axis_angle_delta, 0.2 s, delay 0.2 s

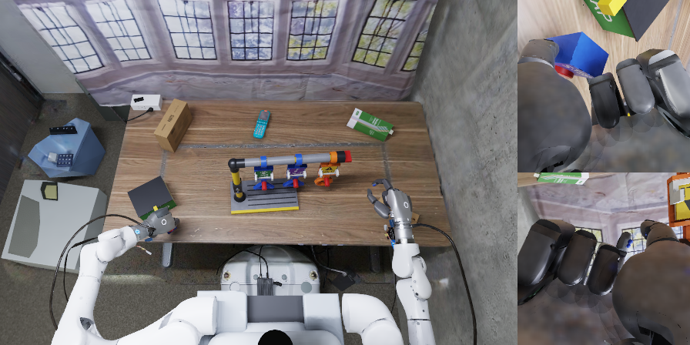R 421 -346 283, 68 50 -53, -70 64 -30, 16, tips -49 -147 236, -46 -170 235, -21 -141 139, -5 -146 136, 10 -155 126. L 353 429 85, 39 27 -88, 64 -77 5, 38, tips -49 139 229, -49 191 229, -19 148 133, 3 148 132, 18 157 122. Camera -38 34 1387, 43 1 -90, -1 -100 -2

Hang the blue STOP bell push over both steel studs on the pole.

right position: 0.0 0.0 0.0; rotation: 0.40 0.22 -0.89 0.1; gripper: 1.7; thumb: 0.0 -0.1 0.0; index: 0.0 0.0 0.0
left position: 2.5 -6.1 1.1; rotation: 0.09 0.01 -1.00 7.9; gripper: 0.0; index: 0.0 0.0 0.0
